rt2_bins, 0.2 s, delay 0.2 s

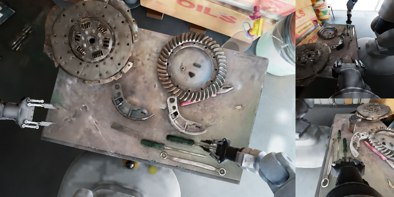R 299 -270 15, 1 61 -79, 100 -1 0, 18. L 279 270 176, 6 -64 -77, -100 -9 0, 46. Camera 362 -36 995, 6 2 -100, 25 -97 -1

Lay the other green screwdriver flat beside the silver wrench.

0 128 128 128 128 128 128 207 128 128 128 128 128 128 143
